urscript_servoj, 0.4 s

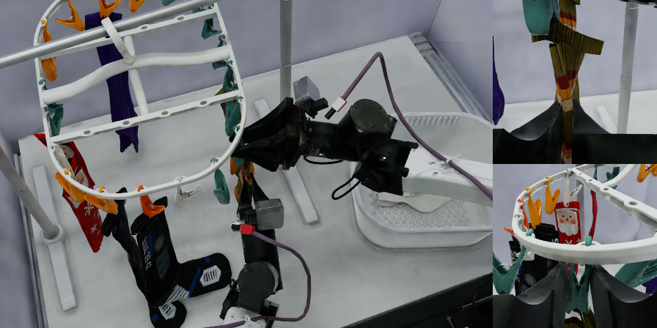R joints 45 102 86 32 -26 7, 337 140 391, 31 92 23, 95 -32 0, 19. L joints -42 76 23 80 -28 13, 328 127 284, 90 -18 40, -19 -98 0, 6. Camera -130 296 1097, 51 -18 -84, -34 -94 0
servoj([0.7842, 1.7864, 1.4935, 0.5507, -0.4569, 0.1279]) # right
rq_move(198) # right
servoj([-0.7281, 1.3318, 0.3995, 1.3927, -0.4888, 0.2280]) # left
rq_move(235) # left

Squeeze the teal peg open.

servoj([0.7700, 1.7978, 1.5067, 0.5458, -0.5053, 0.1377]) # right
rq_move(218) # right
servoj([-0.7269, 1.3373, 0.3989, 1.3900, -0.4882, 0.2303]) # left
rq_move(255) # left
